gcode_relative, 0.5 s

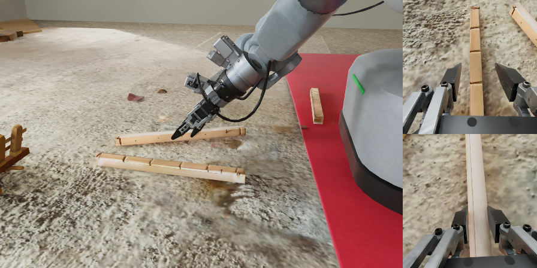R 454 -138 12, 51 23 -83, 41 -91 -1, 26. L 433 79 98, 71 0 -71, 0 -100 0, 48. Camera 194 851 420, 21 -90 -37, -97 -23 0

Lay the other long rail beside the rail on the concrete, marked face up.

T1 G91 G1 X2.1 Y9.0 Z76.6 A16.9 B6.9 C-3.0 S0.0
T2 G91 G1 X29.2 Y-51.7 Z44.3 A-20.7 B7.4 C0.9 S54.5
